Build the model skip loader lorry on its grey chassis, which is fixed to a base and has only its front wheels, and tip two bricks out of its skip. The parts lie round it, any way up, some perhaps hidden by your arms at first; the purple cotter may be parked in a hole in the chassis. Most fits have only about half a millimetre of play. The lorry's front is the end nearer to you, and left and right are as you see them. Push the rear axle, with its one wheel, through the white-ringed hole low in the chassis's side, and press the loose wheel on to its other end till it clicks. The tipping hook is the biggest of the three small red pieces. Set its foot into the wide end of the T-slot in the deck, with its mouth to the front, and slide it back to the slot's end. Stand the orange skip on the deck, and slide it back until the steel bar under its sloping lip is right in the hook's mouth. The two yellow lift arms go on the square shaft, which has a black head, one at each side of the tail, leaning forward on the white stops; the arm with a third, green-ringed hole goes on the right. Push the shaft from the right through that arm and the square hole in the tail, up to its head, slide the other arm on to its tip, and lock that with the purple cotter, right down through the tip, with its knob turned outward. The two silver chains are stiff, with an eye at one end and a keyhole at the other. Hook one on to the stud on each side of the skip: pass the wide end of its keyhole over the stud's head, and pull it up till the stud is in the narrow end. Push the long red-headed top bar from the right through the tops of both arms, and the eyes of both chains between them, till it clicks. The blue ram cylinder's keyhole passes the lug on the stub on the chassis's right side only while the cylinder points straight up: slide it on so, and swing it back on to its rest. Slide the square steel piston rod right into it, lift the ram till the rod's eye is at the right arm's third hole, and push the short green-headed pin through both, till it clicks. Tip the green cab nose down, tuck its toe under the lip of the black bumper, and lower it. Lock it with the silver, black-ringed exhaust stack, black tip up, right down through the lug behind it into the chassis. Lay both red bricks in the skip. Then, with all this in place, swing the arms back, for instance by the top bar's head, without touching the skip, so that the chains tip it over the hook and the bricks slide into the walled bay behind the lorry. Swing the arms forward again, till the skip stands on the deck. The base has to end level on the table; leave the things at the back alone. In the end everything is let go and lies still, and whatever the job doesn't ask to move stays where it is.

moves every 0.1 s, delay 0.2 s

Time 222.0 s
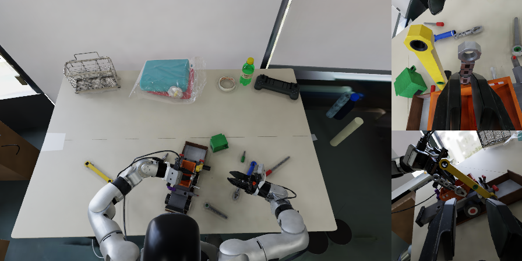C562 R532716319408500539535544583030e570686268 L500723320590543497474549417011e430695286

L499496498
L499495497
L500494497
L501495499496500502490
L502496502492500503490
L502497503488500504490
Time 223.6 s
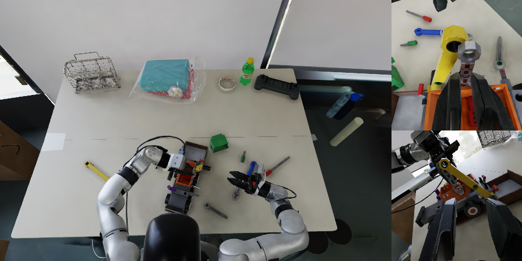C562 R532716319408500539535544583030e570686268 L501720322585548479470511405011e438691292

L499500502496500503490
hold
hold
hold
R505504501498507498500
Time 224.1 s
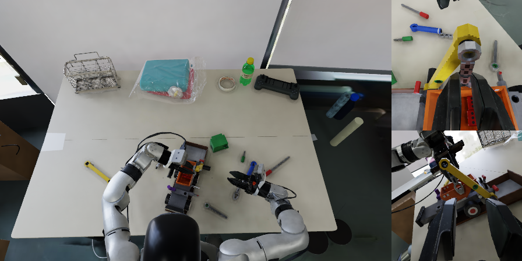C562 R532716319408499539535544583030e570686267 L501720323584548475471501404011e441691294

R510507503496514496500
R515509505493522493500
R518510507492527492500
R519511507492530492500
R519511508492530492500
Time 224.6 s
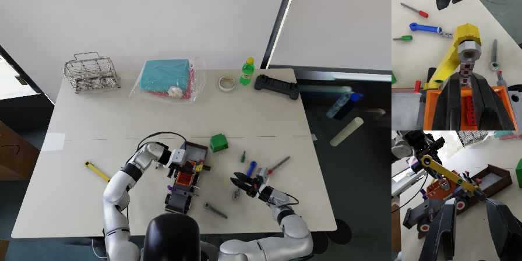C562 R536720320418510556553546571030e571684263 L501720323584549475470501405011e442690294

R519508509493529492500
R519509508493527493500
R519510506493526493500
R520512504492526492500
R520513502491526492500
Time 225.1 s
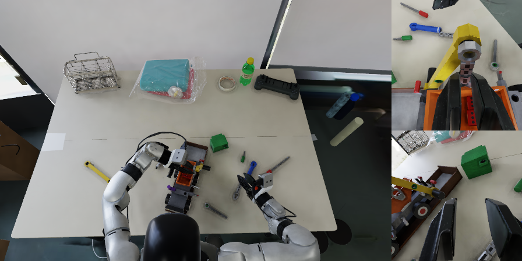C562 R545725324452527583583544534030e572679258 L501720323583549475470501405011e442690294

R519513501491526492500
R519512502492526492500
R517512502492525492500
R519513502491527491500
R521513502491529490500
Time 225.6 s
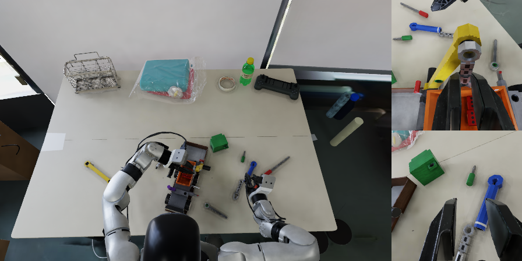C562 R555731326494543590594534490030e572680259 L501720323583549475470501405011e442690294

R520512502491528491500
R521510502492526491500
R521509502493525491500e493524513
R520509502493524491500e491525514
R520506503494523491500
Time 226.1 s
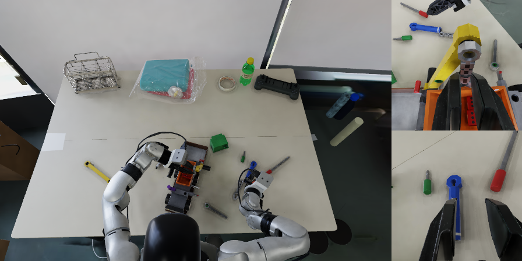C562 R563738327537553576583517448030e570688266 L501720323583549475470501405011e442690294

R520504504494522491500
R516503504495518492500
R514504502495516493500
R509502500497509496500
R505500500499504498500e497506500
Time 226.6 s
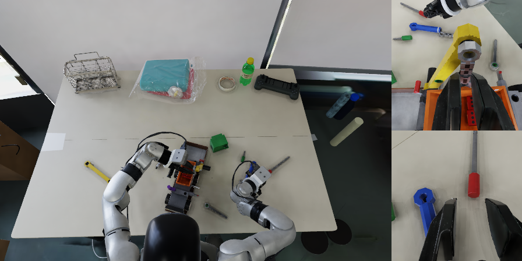C562 R570742329565554554563502423030e565697272 L501720323583549475470501405011e442690294

R501498500
R500496503
R498496505
R498497504
R498497503
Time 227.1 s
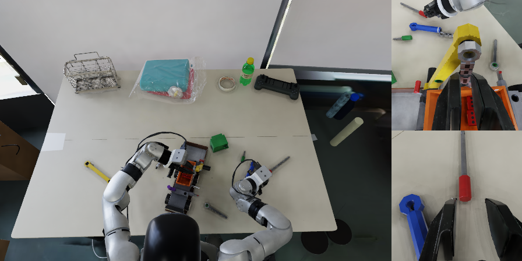C562 R572743328569554548558499418030e564699273 L501720323583549475470501405011e442690294

R498498502
R499499501
hold
hold
hold
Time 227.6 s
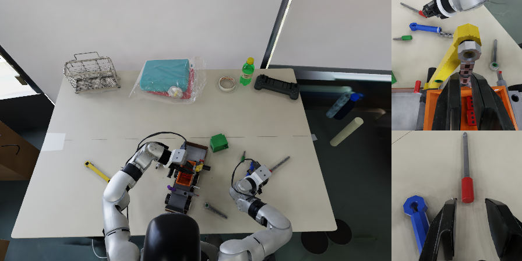C562 R572742329569553550559499419030e564699273 L501720323583549475470501405011e442690294

R505504504
R510508508
R513510508
R512509507
R510507505500500500500
R507504504e498509495
R507504503e498510494
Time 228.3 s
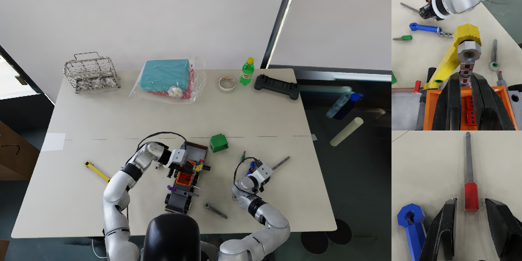C562 R575745332569552550559499419030e563701274 L501720323583549475470501405011e442690294

R508503504
R510500506
R508504504
R505503502500500500470
R503501501500501500470
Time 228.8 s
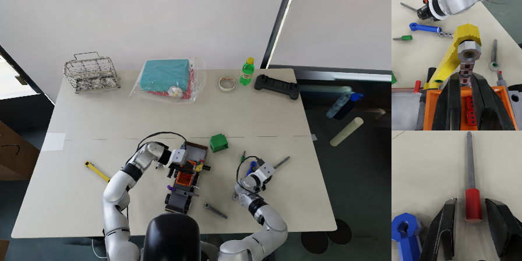C562 R577747334569552551560500420030e562704273 L501720323583549475470501405011e442690294

R502500500500501501485
R502500500500501501486e499504497
R501500500500501501486e499503497
R502500499500500499486
hold
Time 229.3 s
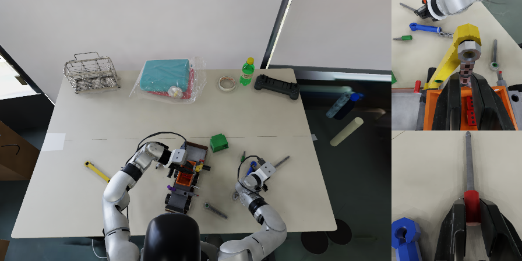C562 R578747335568553551559500419015e561704273 L501720323583549475470501405011e442690294

hold
hold
hold
hold
hold
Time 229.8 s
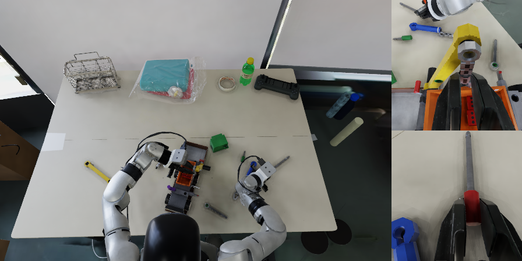C562 R578747334569552551559500420015e561705273 L501720323583549475470501405011e442690294

hold
R499489500
R499477500500499500490
R491470496500486501490
R482471494500473502490
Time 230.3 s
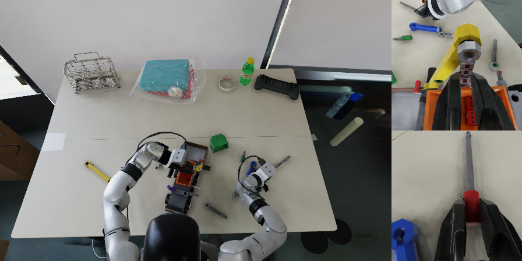C562 R578745334569552551560499420015e563703271 L501720323583549475470501405011e442690294

R469474490500458502490
R459477490500450503490e518452462
R458478490501450503490e510449469
R459477493502452504490
R464475495503457503490
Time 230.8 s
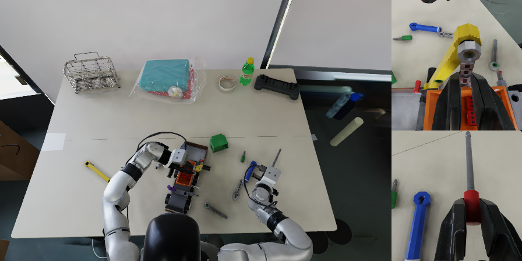C562 R573734328538553576590497458015e572686260 L501720323583549475470501405011e442690294

R470479492502462502490
R472481490502463502490
R476483487501462502490
R479482486501461500490
R481482485501462500490
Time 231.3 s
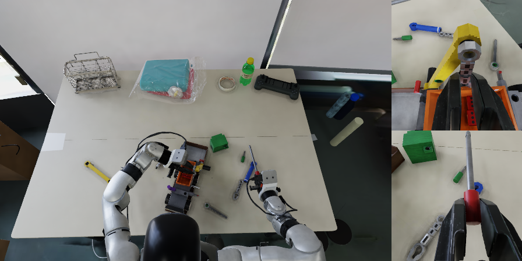C562 R558724323481551584598500521015e570668255 L501720323583549475470501405011e442690294

R482483484500462499490
R483482484500462498490
R483481485501462498490
R482481485501462499490
R482483488500466499490
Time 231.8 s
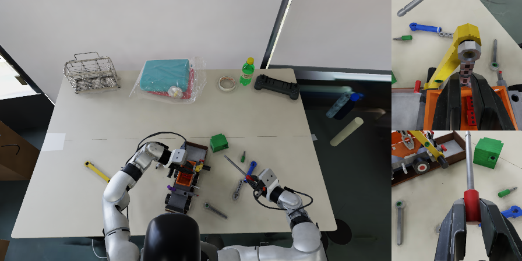C562 R548716316435550558567500575015e569666255 L501720323583549475470501405011e442690294

R481484492500471498490
R479491499500483498490
R477496505500494499490
R484499504
R492498503
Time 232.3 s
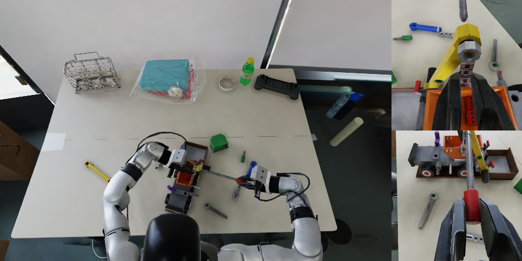C562 R538710312417551524527498596015e572673257 L501720323583549475470501405011e442690294

R499497503
R500496503
R500496503
R500496503
R500497502
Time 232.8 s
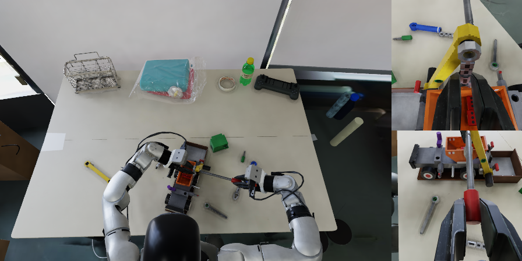C562 R535711312418552523526499596015e572673258 L501720323583549475470501405011e442690294

R500498501
hold
hold
hold
hold
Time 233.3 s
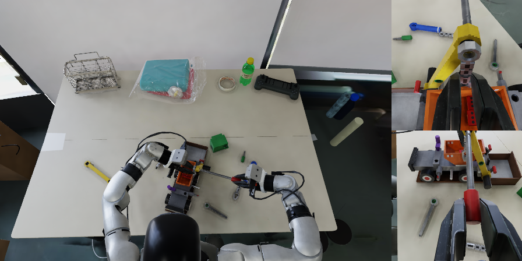C562 R535710313417550524527499596015e572673258 L501720323583549475470501405011e442690294

R500500501
R499500502
R497500502
R495501501
R494502501
R493501501
R494501501
R494501501
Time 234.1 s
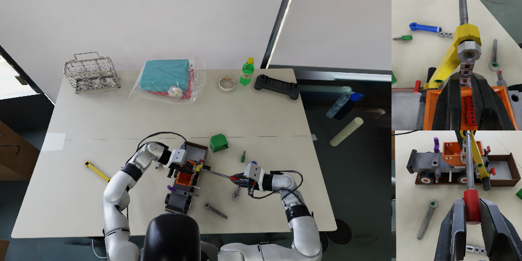C562 R533710314417550525528499596015e572674258 L501720323583549475470501405011e442690294

R495501500
R497501500
R498501499
hold
hold
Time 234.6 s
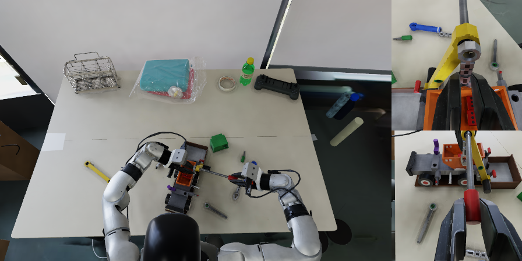C562 R532710314417550525528499596015e572674258 L501720323583549475470501405011e442690294

L500500500498500500490
L500499500496500501490
L500499500497500501490
hold
hold
hold
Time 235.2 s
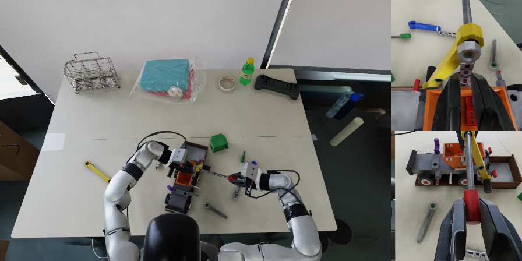C562 R532710314417551524528499596015e572674258 L501720323583549473470499405011e442690294

hold
hold
R498500501
R496500502
R495500503
R495500502
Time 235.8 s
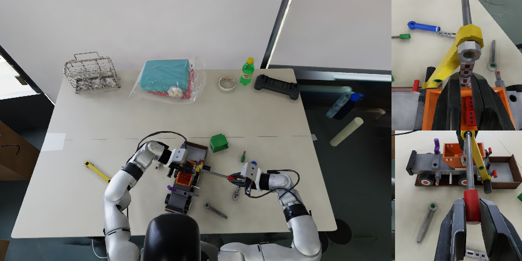C562 R531710314417550524527499596015e572675259 L501720323583549473470498405011e442690294

R494499502
R494499502499500499490
R494500503
R495500503
R493500503
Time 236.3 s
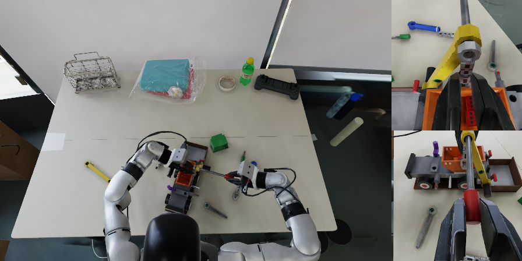C562 R529709315417551524527499596015e572676260 L501720323583549473470498405011e442690294

R491500503500501499490
R493500502
R494500502
R493500502
R493500503500500499490
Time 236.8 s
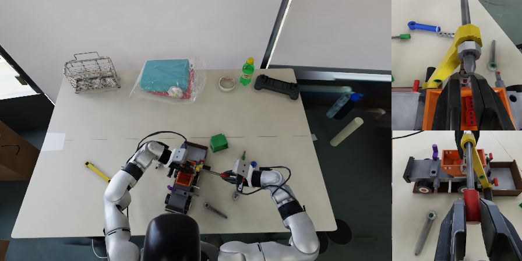C562 R525709316418552524528499596015e572677261 L501720323583549473470498405011e442690294

R493500503
R493500503
R492501503
R495501502
R498500501
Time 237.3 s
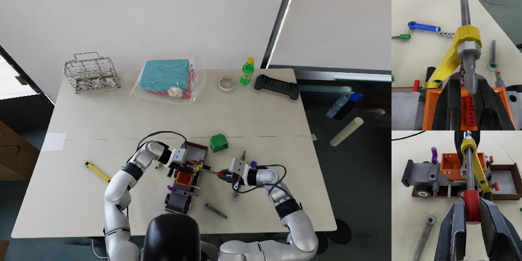C562 R522709317418552524527499596015e571678262 L501720323583549473470498405011e442690294

hold
hold
R500500500500500499514 L500500500500500500514
R500500500500500499514 L500500500500500500509
R501500500500500499511 L500500500500500500506
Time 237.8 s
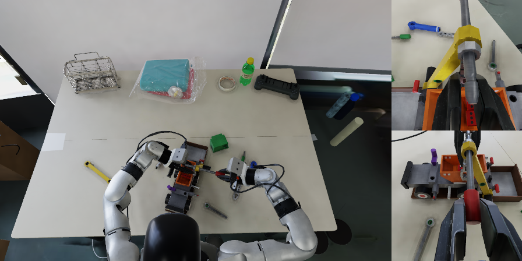C562 R521709318418552524528499596016e571678263 L501720323583549473470498405012e442690294

hold
hold
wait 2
R509495497 L491495503
R518489494 L482489506
R533492490503494492500 L467488503495492495500
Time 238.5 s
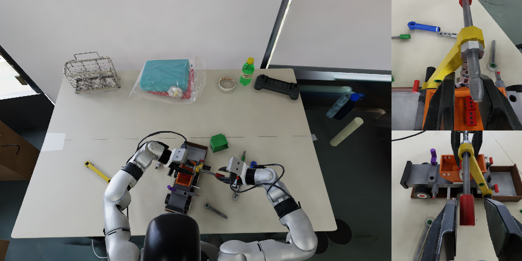C562 R522709317419553524528498596028e571678263 L501720323583549473470498405020e441690293

R542497489507487486500 L456490499491483489500
R546516489514477470511 L447493488486475483500
R546530488517471460511 L448492482484472478500
R537539486519467453506 L446490481483470476500
R529540486519466452500 L446488483484470475500
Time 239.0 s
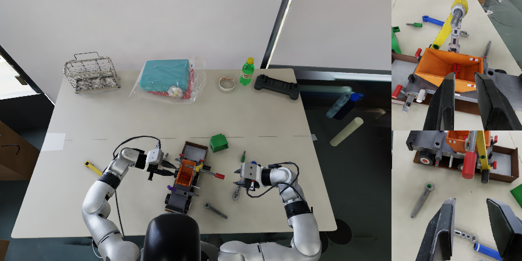C562 R537710314430569517508483598035e571673259 L481718321593536488492488401020e426691284

R519540486518465452500 L448487486486471477500
R511539487518465453500 L450488489488472478500
R502536489517468457500 L459490493491477483500
R497532491516471460500 L466492495493481486500
R491525494514476468500 L480494498497489492500
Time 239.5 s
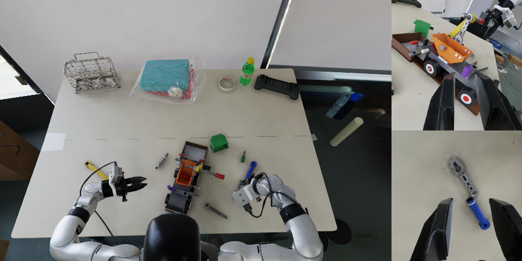C562 R547727308482596520443473578038e571672258 L457717313596507528528460413020e411689261

R490520496513480472500 L490497499499495497500
R490515496510485478500 L496499500
R490513496509487481500 L497502499e499505494
R491510496506491485500 L497502499e499505493
R490508497505492488500 L497503499
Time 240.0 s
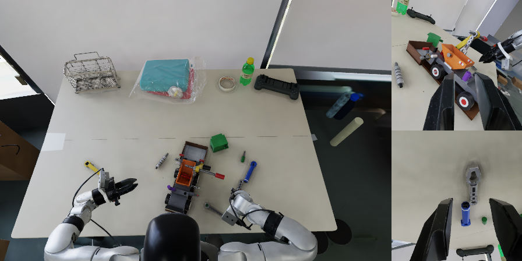C562 R543737305514591538413493549038e572681261 L451714312592497540534454418020e410688256

R493504497502495493500 L497501500
R497502497501497497500 L498503499
R498501497 L499503499
R497502497
R498503496
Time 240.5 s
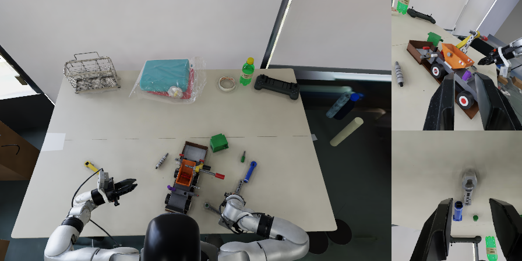C562 R541739305522586545409501542038e571689264 L450714312592498540535454418020e410689255

R497503496
R498502497
R498501499
hold
hold
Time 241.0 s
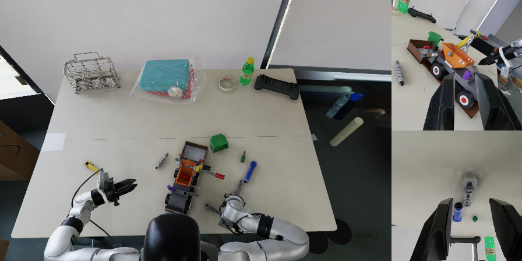C562 R540739304522586545409501542038e571690263 L450714312592499540535454419020e410689255

hold
hold
R502507503
R503512506
R505515508
R505513507
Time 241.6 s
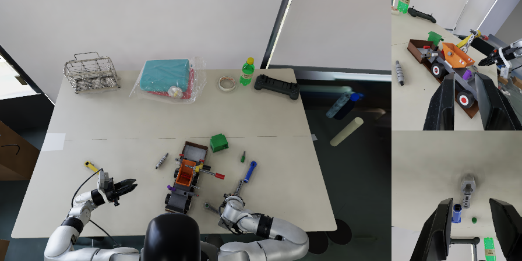C562 R540741304521587545409501541038e571690264 L450714312592499540535454419020e410689255

R504511506
R503507504
R503506504
R503506504
R503507505
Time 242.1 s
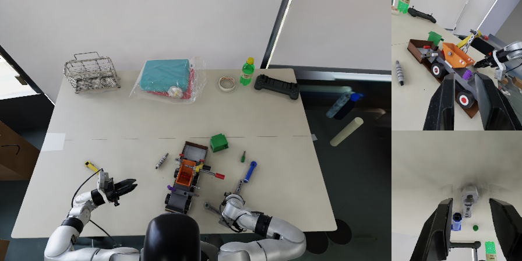C562 R541745307521587545409501541038e570693264 L450714312592499540535454419020e410689255

R503508505
R502505503500500500462
R501502502500500499462
R502500501500501499477
R502500500500501499482
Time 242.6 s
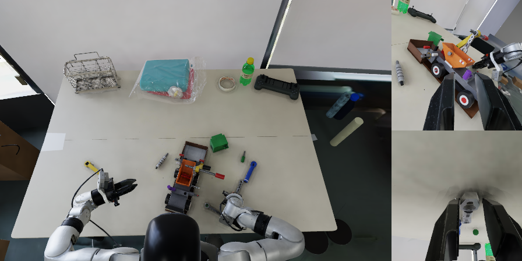C562 R542748308521587545409500541021e569694264 L450714312592499540535454419020e410689255

R502500500500500500482
R502500500500500500482
hold
hold
hold
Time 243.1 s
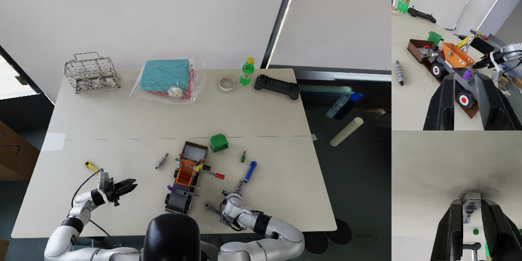C562 R542748308521586545409501541019e570694264 L450714312592499540535454419020e410689255

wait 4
R499489500
R499478500
R492471495497503509490
R486472489494507518490
R479475487491510527490
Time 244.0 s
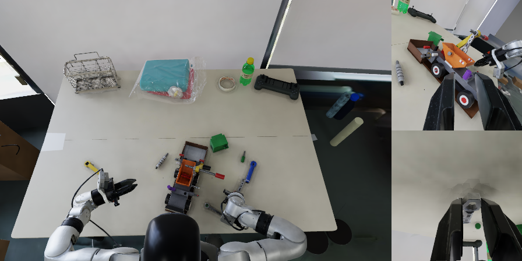C562 R543744308522587545409501542019e570690264 L450714312592499540535454419020e410689255

R475476489490512531490
R474478491489512533490
R474478493490512533490
R475478496490513533490 Le500506496
R476477498490513532490 Le500506495
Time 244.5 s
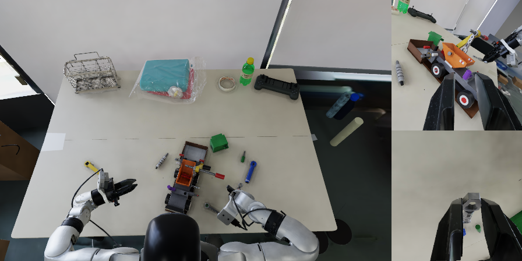C562 R536733303493595530422477558019e572677260 L450714312592499540535454419020e410689255

R474474501489514536490
R473471502488516539490 L499497501
R471467506487518543490
R470464508486519545490
R470462511485520547490
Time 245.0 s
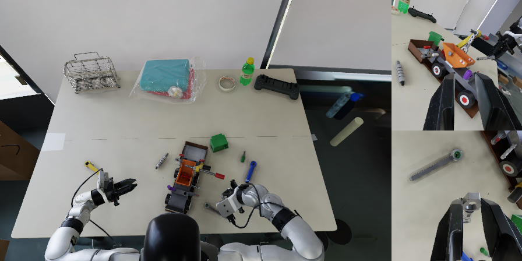C562 R526723301452586518454458578019e571669257 L450714312592499540535454419020e410690254

R471461513485521548490
R472461517485521548490 L509495502507500503500
R474461520485521548490 L517489504515499505500
R475461523485520547490 L529479507527499509500e501507498
R476462524484520547490 L536473510535498511500
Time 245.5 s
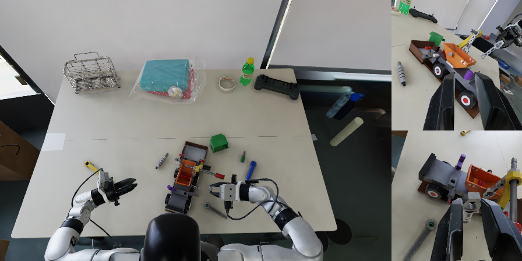C562 R513708305412542522508467594019e571674257 L451714312591500541537458417020e410691254

R476462527484519546490 L544466512544498515506
R477463529484519546490 L549462513549498517506
R480467529485517541490 L549462511548498516500
R482472528486515536490 L546466509545498515500
R487479525490511527490 L539474506538498514500
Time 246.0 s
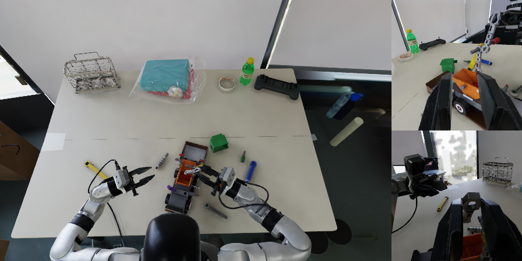C562 R501692317413485547546512588019e571691262 L468702319590496542542517411025e411694257

R490484521492508521490 L534479505533499512500
R496491513496505511490 L527485505525499510500
R498494505499502505490 L522488504520499508500
R499496501 L513494501511499505500
R498495499 L507497499505500502500
